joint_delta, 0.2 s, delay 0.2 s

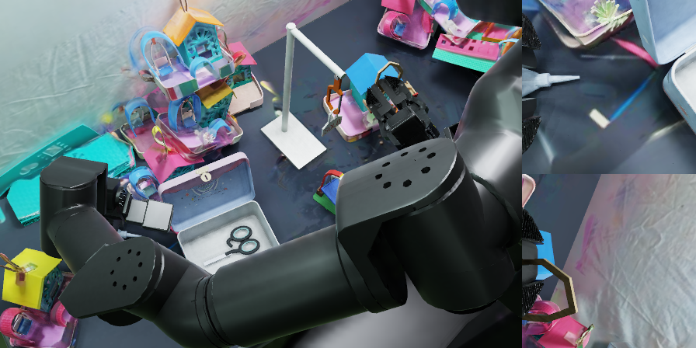R joints 20 -25 47 -110 -1 17 -74, 304 -187 140, 89 -41 -21, -27 -82 50, 6. L joints -50 45 -64 -51 -51 -41 -45, 476 372 32, 13 -5 -99, -58 81 -11, 29. Camera -22 469 1084, 33 -33 -89, -70 -71 0

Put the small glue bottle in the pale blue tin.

R500500500500500500500494 L497483492528487498524499
